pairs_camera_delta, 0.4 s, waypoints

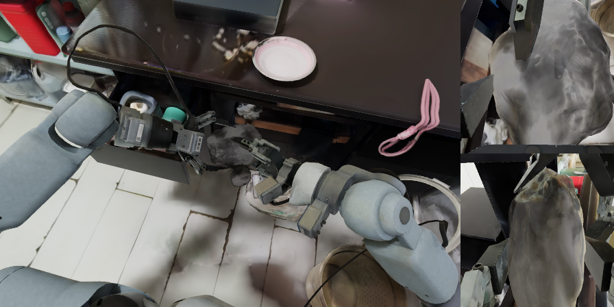R 18 -13 584, -74 -37 56, -29 -59 -76, 60. L 4 -13 584, 87 16 47, -21 98 6, 92. Camera 1195, 0 -48 -88

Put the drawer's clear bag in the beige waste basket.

R: position x=+0 y=+0 z=+0 rotation rx=+0.1 ry=+0.0 rz=+0.0 grip=-30 | L: position x=+0 y=+0 z=+0 rotation rx=+0.1 ry=+0.0 rz=+0.1 grip=-36
